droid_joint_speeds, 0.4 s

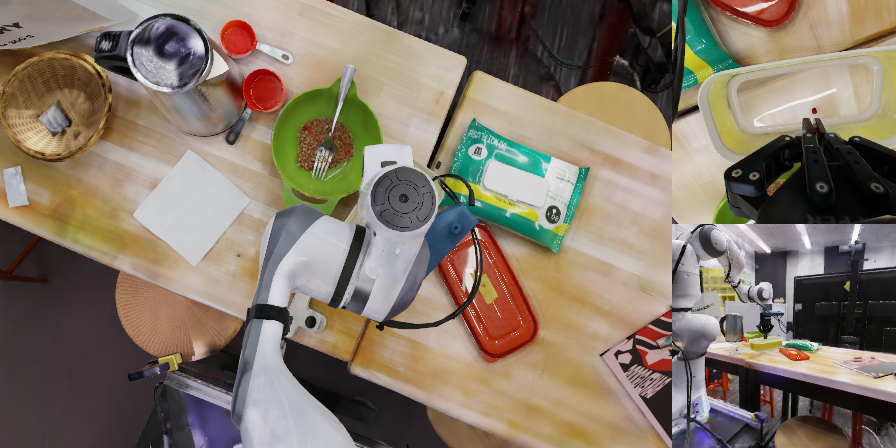R joints 13 -2 -15 -126 0 124 -67, 527 -15 78, 1 0 -100, -91 41 -1, 6. Camera 456 36 991, 4 1 -100, 34 -94 0

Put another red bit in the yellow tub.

[-0.01, 0.12, 0.01, -0.09, 0.04, 0.19, -0.20, 1.00]
